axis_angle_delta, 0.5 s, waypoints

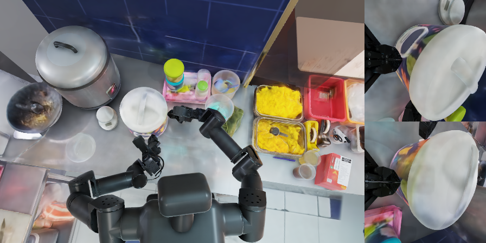R 548 48 139, 28 67 -69, 96 -16 23, 0. L 416 148 125, 72 3 -70, 37 -86 35, 0. Camera 67 3 1452, 31 -2 -95, -3 -100 1

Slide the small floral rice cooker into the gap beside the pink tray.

right position: -0.2 2.6 1.5; rotation: 0.92 0.38 -0.11 1.9
left position: 1.5 1.7 1.6; rotation: 0.40 -0.87 -0.27 1.8
